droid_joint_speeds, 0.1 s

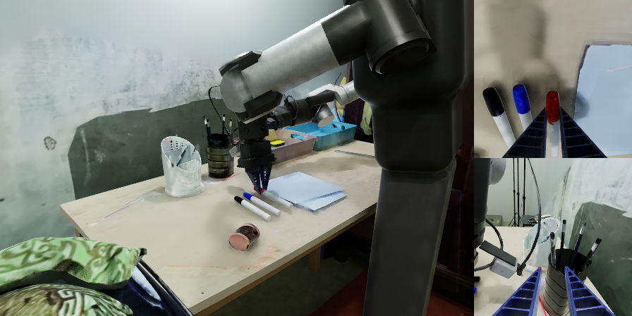R joints -41 -55 59 -87 -12 -27 -55, 473 -44 178, 49 87 -5, 87 -48 15, 31. L joints -66 31 -64 -79 72 91 46, 325 87 23, -16 5 -99, -28 -96 0, 17. Camera -187 873 435, 58 -75 -32, -80 -60 -1

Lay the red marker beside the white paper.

[-0.06, 0.04, 0.03, 0.07, 0.01, -0.03, 0.01, 0.71, -0.08, 0.02, -0.18, 0.05, 0.09, -0.14, -0.01, 1.00]
